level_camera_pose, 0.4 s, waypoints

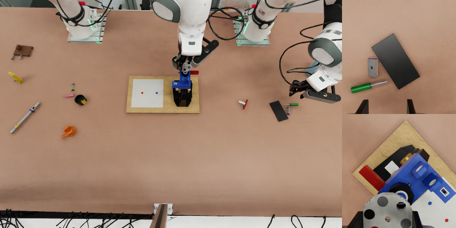R 60 686 459, -3 100 0, -70 -2 -71, 61. L 601 803 368, -1 100 0, -97 -1 26, 50. Camera 936, 0 95 32, 100 0 0
R515671365497600500430498429061 L650701342499600500403499526050

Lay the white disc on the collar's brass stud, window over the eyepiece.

R516674364499600500429499430021 L650701342499600499403499526050
